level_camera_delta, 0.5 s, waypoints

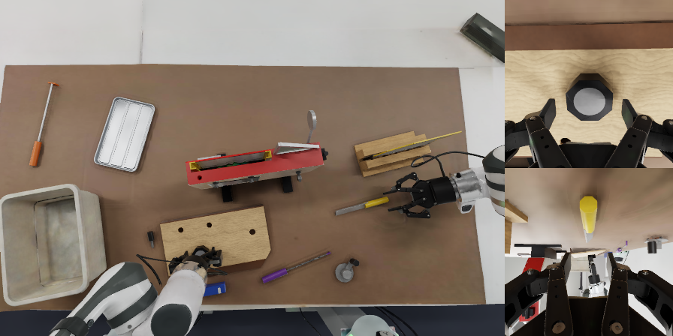R 443 816 8, -85 48 -21, 25 0 -97, 47. L -138 851 -147, -1 98 20, -99 2 -15, 80. Camera 885, 2 99 13, 100 -3 0

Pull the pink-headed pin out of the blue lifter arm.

R500500500500499500501 L517436548537500506460
